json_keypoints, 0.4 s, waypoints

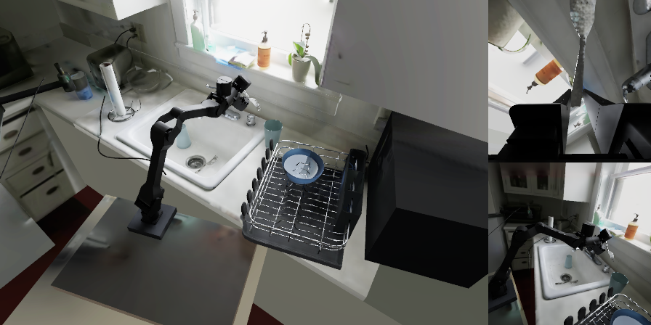R 602 -172 269, 99 -6 -11, -5 61 -79, 15. Camera -546 -543 1000, 67 20 -71, 29 -96 0
{"arm": {"points": [482.6, -164.5, 282.0, 602.5, -183.1, 282.7, 600.8, -161.4, 254.7]}}

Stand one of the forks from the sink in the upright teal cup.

{"arm": {"points": [469.5, -224.3, 294.7, 581.1, -269.3, 291.1, 585.8, -252.6, 281.1]}}
